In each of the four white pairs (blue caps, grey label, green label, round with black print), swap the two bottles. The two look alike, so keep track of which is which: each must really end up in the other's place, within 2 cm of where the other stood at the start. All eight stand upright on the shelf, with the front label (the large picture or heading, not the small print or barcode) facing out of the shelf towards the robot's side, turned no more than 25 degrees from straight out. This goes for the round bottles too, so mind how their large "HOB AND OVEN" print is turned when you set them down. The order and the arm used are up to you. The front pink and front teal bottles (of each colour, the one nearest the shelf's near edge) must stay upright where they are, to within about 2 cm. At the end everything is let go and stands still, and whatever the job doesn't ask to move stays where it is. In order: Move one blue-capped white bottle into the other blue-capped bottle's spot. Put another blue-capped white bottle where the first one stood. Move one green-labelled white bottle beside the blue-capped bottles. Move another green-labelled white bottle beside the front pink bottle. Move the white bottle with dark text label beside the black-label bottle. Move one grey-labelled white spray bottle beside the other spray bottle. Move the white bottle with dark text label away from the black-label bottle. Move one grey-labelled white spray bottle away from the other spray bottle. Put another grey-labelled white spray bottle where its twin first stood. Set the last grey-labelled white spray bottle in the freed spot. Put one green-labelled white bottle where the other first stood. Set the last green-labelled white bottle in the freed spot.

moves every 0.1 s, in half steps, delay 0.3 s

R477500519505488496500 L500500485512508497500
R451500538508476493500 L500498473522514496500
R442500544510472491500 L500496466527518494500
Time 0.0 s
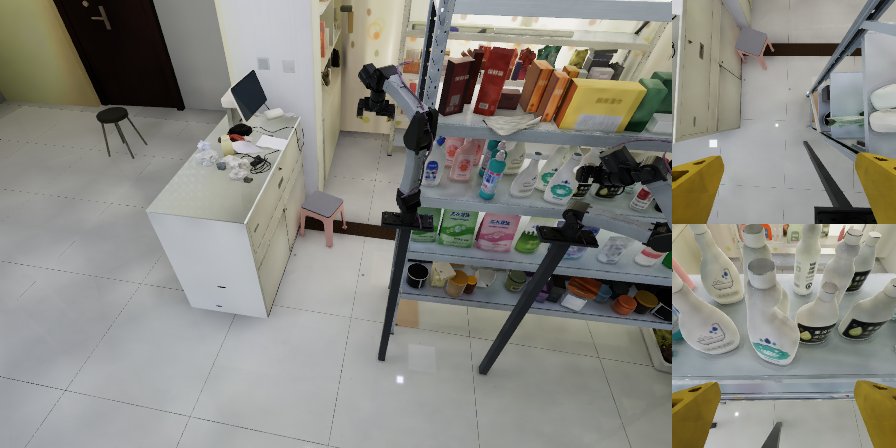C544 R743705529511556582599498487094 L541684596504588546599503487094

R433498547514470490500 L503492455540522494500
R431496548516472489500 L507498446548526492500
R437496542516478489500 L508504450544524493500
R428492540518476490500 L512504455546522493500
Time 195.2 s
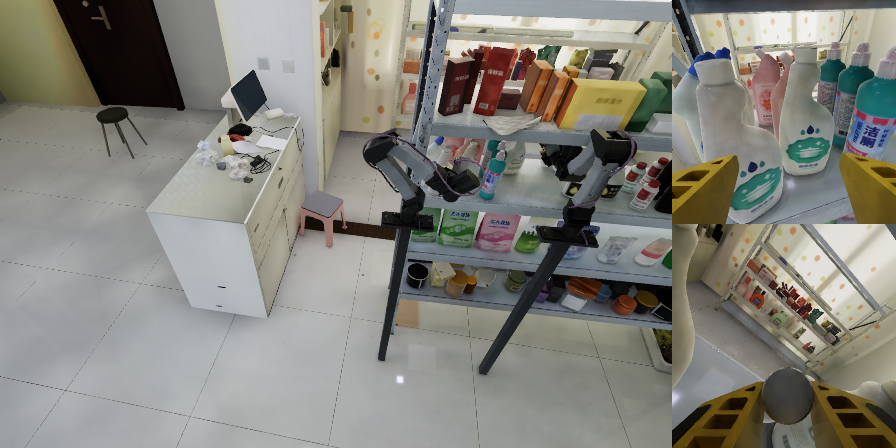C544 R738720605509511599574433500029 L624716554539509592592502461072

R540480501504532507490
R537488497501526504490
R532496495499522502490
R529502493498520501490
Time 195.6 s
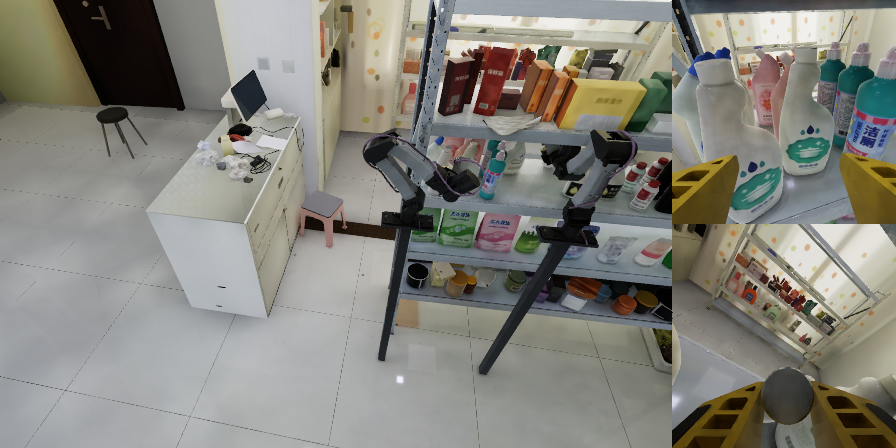C544 R740719606517511598578437494029 L624716554539509592592502461072

R527508494496518501490
R525510495494518502490
R525510495494518502490
R525510495494516502490
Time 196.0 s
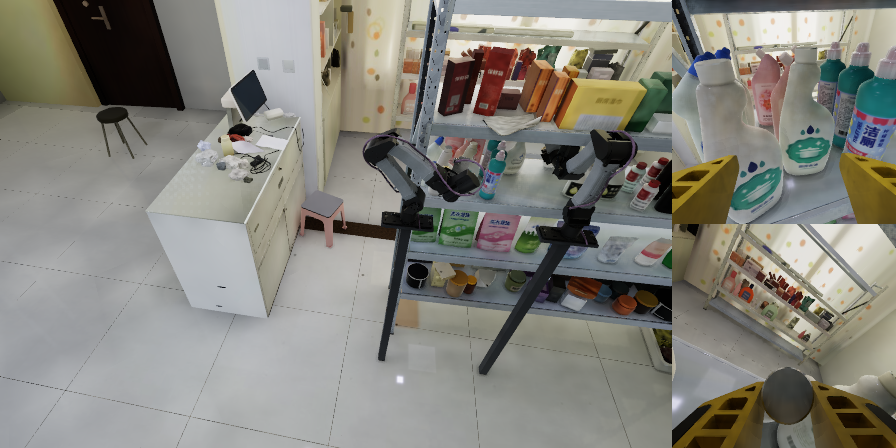C544 R740719606518511598579439492029 L624716554539509592592502461072

R525510495494516500490
R525510495494516500490
R525510495494516500490
R524510495494514500490
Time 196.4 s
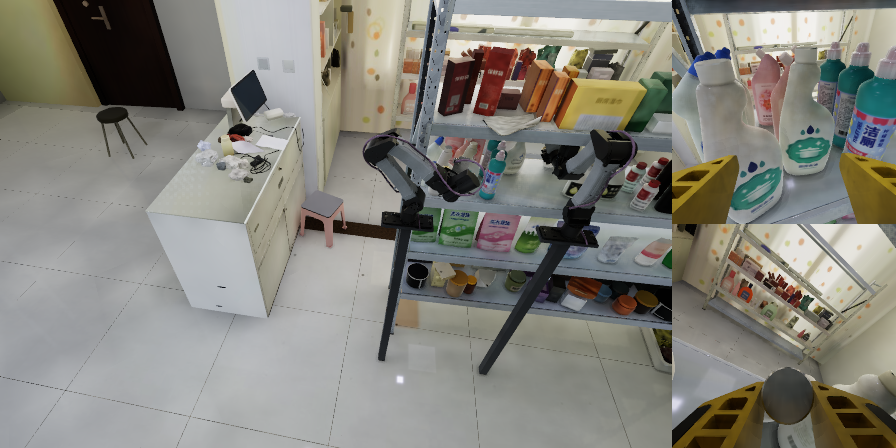C544 R740719605519511598579439491029 L624716554539509592592502461072

R523510493495514497490
R521512494495512497490
R519512494494510495490
R515512495495508497490
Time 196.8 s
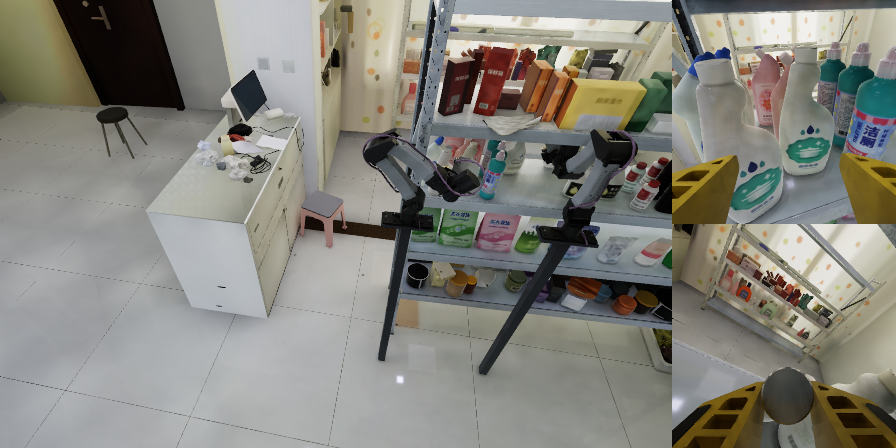C544 R741719606521511597580440490029 L624716554539509592592502461072

R510510497495504497490
R505508496
R504508499
R502506499
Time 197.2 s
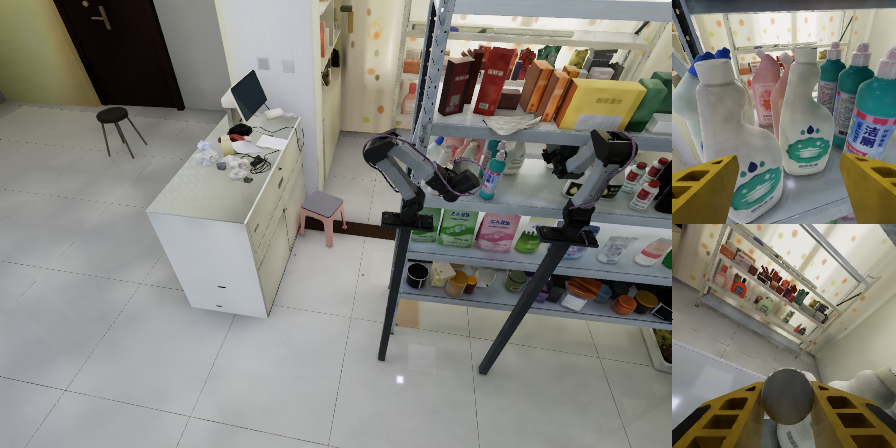C544 R743719605525512596579440487029 L624716554539509592592502461072

R502504499
R502504499
hold
hold
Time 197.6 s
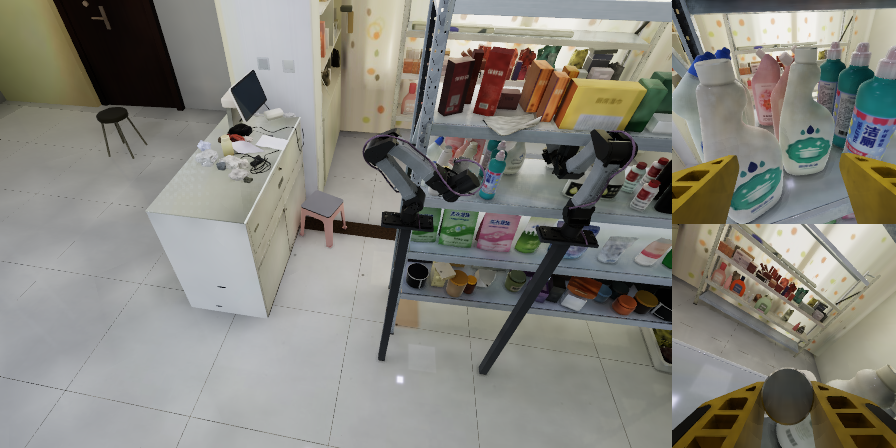C544 R743719605525512596579439487028 L624716554539509592592502461072

hold
R496502499
R496502499
R506474498511508495490
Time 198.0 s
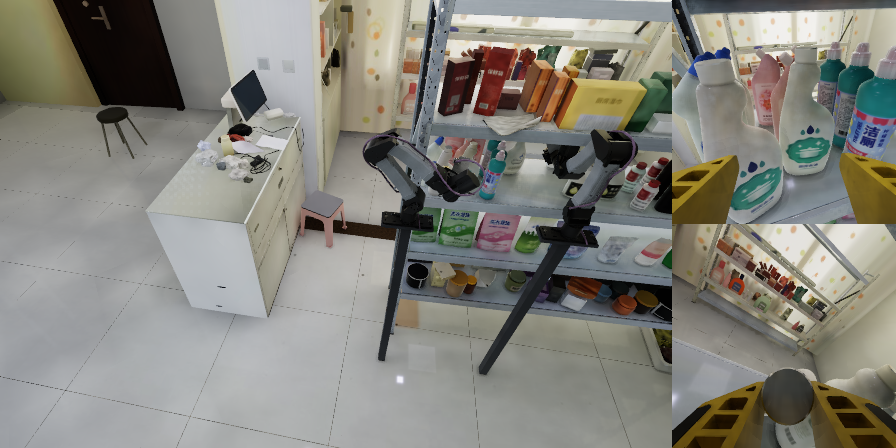C544 R744720605526513596578439487028 L624716554539509592592502461072

R518446497519518488490
R523434493523524487490
R525420493527528486490
R519428492526524488490
R511434495522520491490
R503434497523514493490
R498436501521512494490
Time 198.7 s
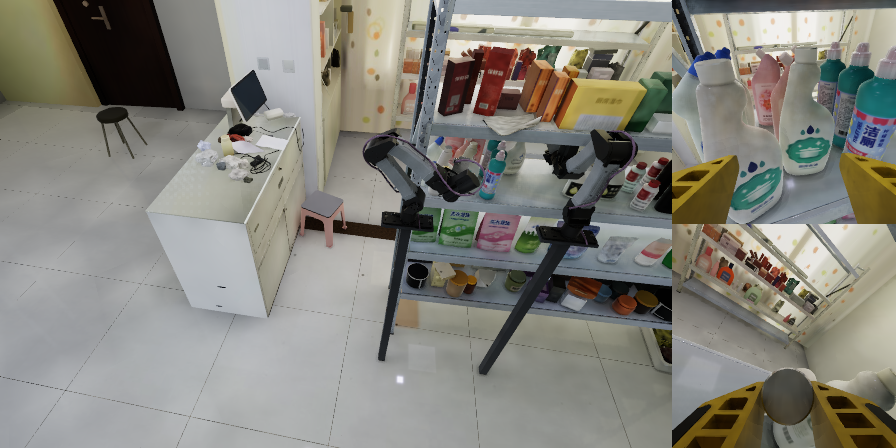C544 R747720603537514592573435481028 L624716554539509592592502461072

R492450500518508499490
R490460501515506502490
R490466503513504502490
R490468503513504502490
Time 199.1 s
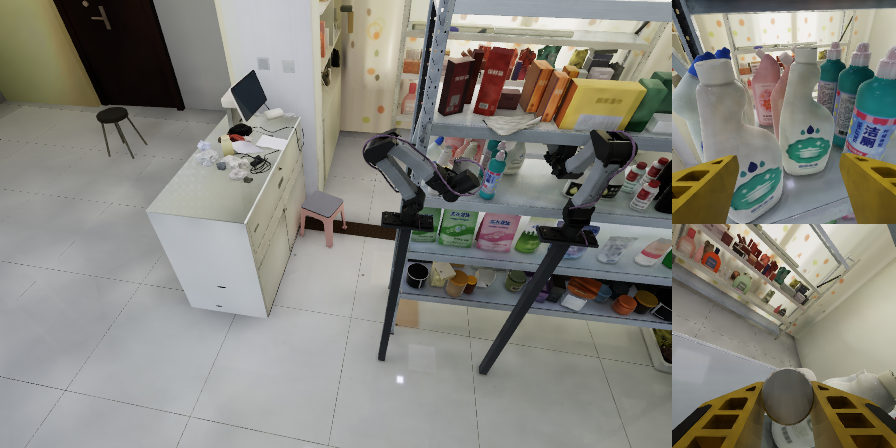C544 R749721602543515589570432477028 L624716554539509592592502461072

R488472503514502504490
R487476504512500505490
R487482504510500505490
R485488505508500506490
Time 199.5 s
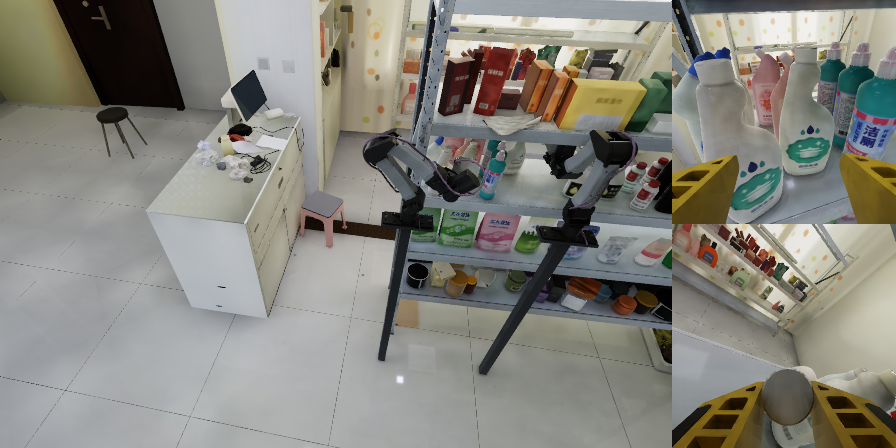C544 R748721601544516588569432477028 L624716554539509592592502461072

R485492505506498507490
R485494505506498507490
R485494505506498507490
R485494505506498507490
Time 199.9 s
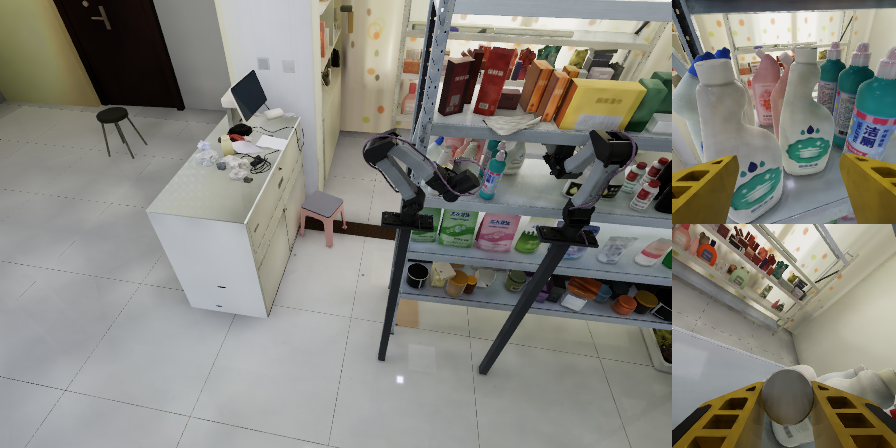C544 R748722601545516588569432477028 L624716554539509592592502461072

R485494505506498507490
R485492505506496507490
R485492505506496507490
R485492506506496507490
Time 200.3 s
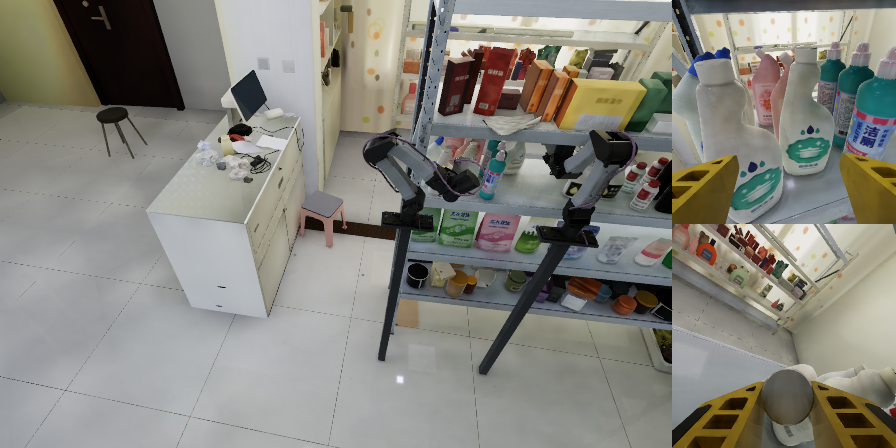C544 R748722601545516588569432477028 L624716554539509592592502461072

R487492506506496507490
R489492505506496505490
R489492505506496505490
R489494505505496503490
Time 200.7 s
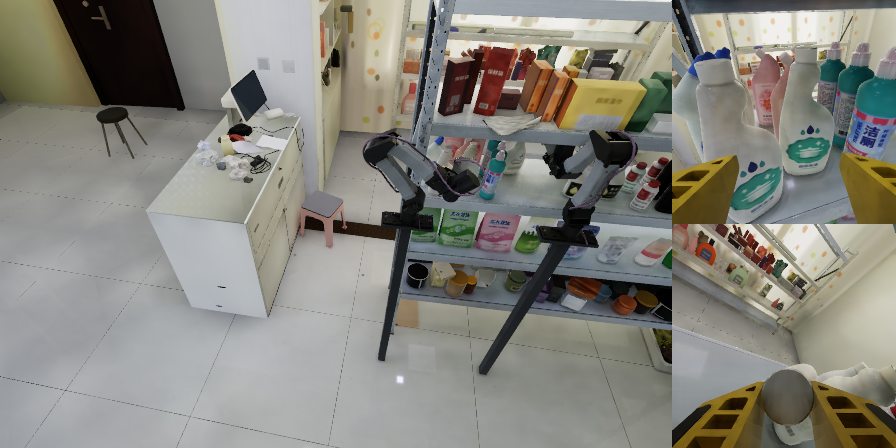C544 R748722601546516587570433476029 L624716554539509592592502461072

R491494505503496503490
R491494505502494501490
R491494505502494501490
R491494505502494501490
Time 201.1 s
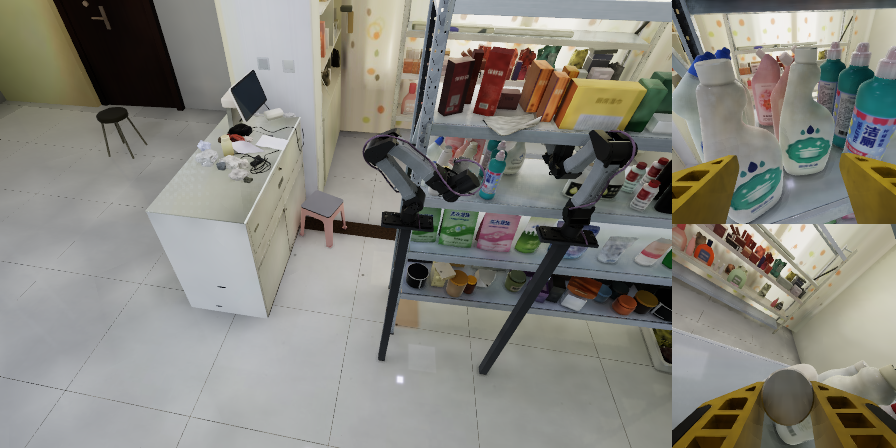C544 R748722601546516587570434475029 L624716554539509592592502461072

R493494504
R493494504
R495494504
R495494504
R495494504
R497494503
R497494503
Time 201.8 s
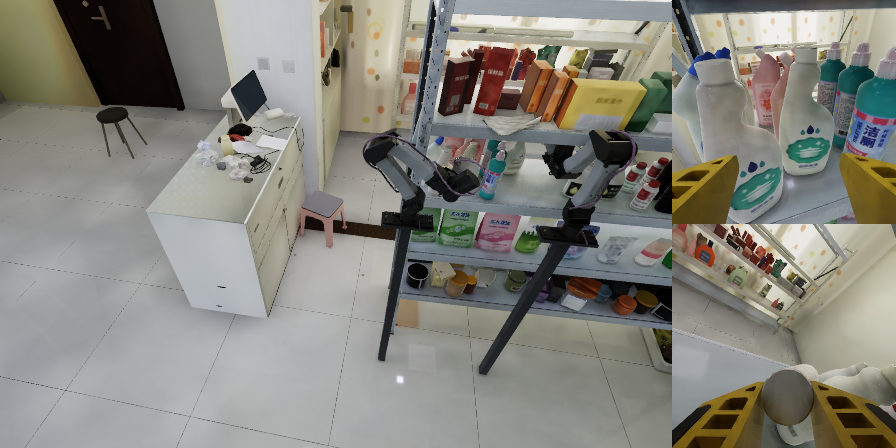C544 R748722601546516587571434475029 L624716554539509592592502461072

R497494503
R497494503
R497494503
R499494502
R499494502
R499496502
R508488498507508496490
R516480491510516493490
R520464490512522492490
R524450489516526491490
R526454488515528494490
R528456488513528496490
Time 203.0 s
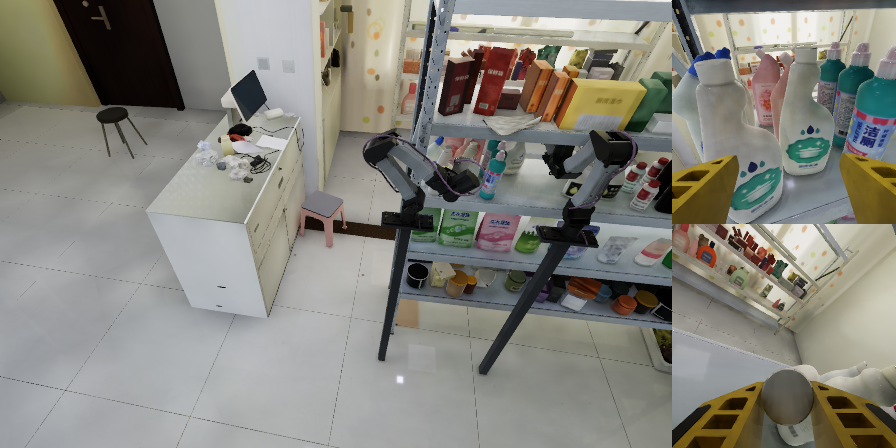C544 R747722601546516587571434475029 L624716554539509592592502461072

R531458486512528497490
R533462484512530497490
R530468483508528498490
R528476481505528496490
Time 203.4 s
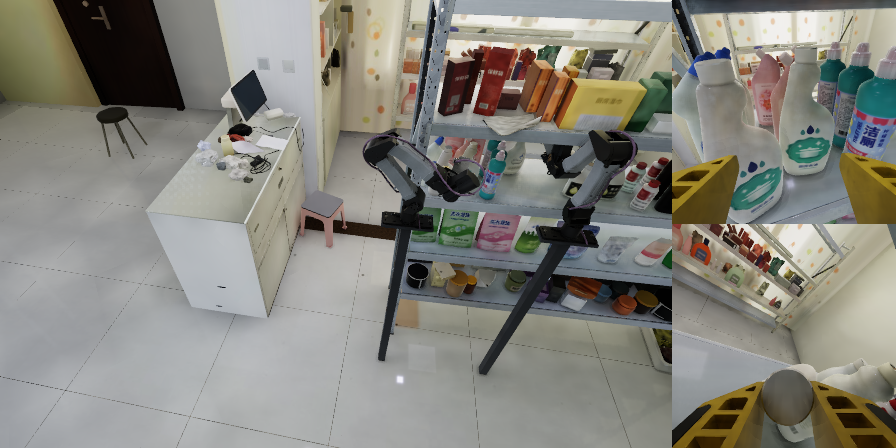C544 R747721601549516586570434473029 L624716554539509592592502461072

R528484481503526497490
R528490481501524496490
R528496481498522494490
R525502480496520495490
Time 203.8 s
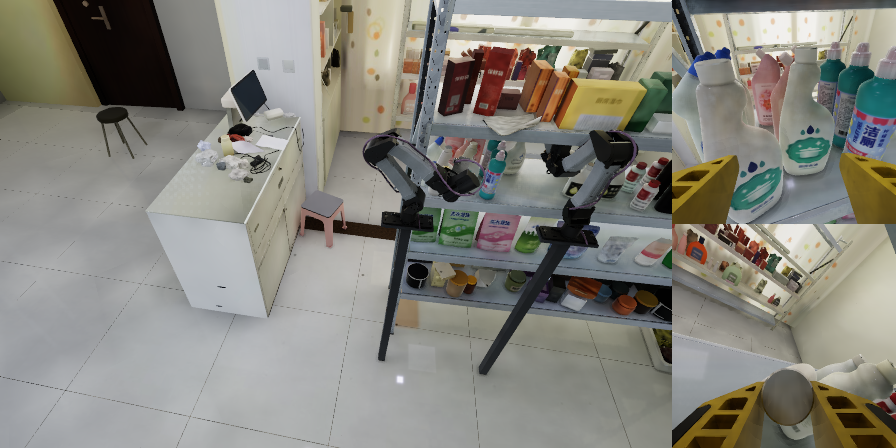C544 R747720600551517585571436470029 L624716554539509592592502461072

R525508478494518493490
R525508478494518493490
R525508480494518493490
R525508480494518493490
